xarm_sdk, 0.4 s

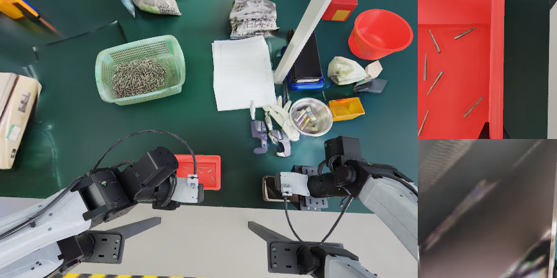R 182 -287 16, -3 25 -97, 100 -1 -4, 73. L 170 34 65, 7 -48 -87, -100 -3 -7, 3. Camera 137 -41 609, 31 3 -95, 4 -100 -1
right.set_servo_cartesian([181.8, -286.8, 15.9, -177.8, -14.7, 89.1])
right.set_gripper_position(633)
left.set_servo_cartesian([169.8, 33.6, 64.7, -175.7, -28.8, -90.5])
left.set_gripper_position(24)

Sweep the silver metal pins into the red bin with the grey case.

right.set_servo_cartesian([185.5, -285.8, 18.4, -178.7, -15.0, 89.2])
right.set_gripper_position(535)
left.set_servo_cartesian([166.6, 34.9, 62.6, -176.8, -28.9, -90.8])
left.set_gripper_position(0)
